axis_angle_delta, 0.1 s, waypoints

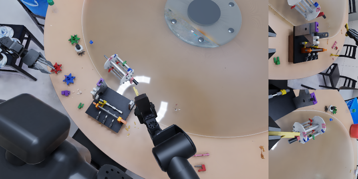R 333 -144 276, 50 60 -62, 81 -58 9, 8. L 240 329 239, 5 -84 -53, -100 -3 -5, 22. Camera 162 -221 1010, 26 16 -95, 52 -85 0

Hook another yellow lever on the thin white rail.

right position: 0.7 0.6 0.3; rotation: 0.18 -0.39 -0.90 1.2; gripper: 0.0
left position: 0.0 0.0 0.0; rotation: 0.56 -0.38 -0.74 0.7; gripper: 2.2
